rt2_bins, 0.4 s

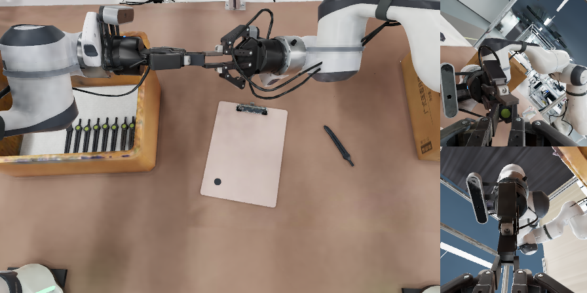R 492 41 353, -37 83 43, -71 5 -70, 20. L 495 64 353, 2 -100 -9, -70 -8 71, 20. Camera 134 -24 853, 33 7 -94, 4 -100 -6

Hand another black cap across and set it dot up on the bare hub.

0 129 129 128 128 128 128 145 128 128 128 128 128 128 255
